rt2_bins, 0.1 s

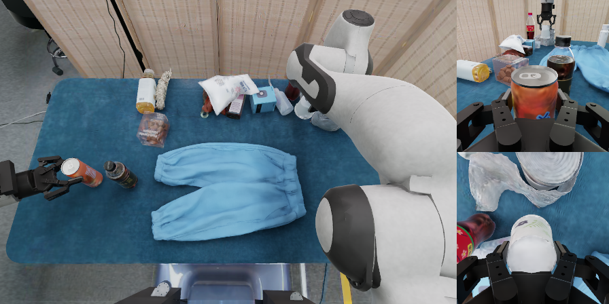R 711 -288 136, 1 1 -100, -98 -19 -1, 58. L 450 457 117, 42 -87 -24, -90 -43 0, 53. Camera 229 -20 847, 37 0 -93, 2 -100 0

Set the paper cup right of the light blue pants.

0 128 128 127 128 128 128 82 128 128 128 128 128 128 215
